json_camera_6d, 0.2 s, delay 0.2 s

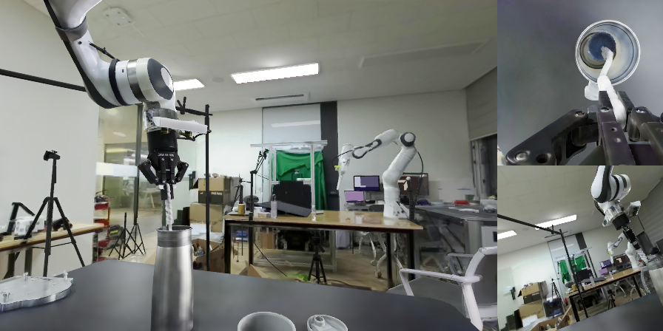R -208 75 620, 14 98 -15, -69 -1 -72, 13. Camera 333, 0 -100 8
{"arm": {"position": [-0.208, 0.075, 0.620], "rotation": [0.709, -0.203, -0.675, -0.691, -0.013, -0.722], "gripper": 0.013}}

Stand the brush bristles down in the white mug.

{"arm": {"position": [-0.200, 0.050, 0.620], "rotation": [0.712, -0.152, -0.686, -0.697, -0.025, -0.717], "gripper": 0.000}}
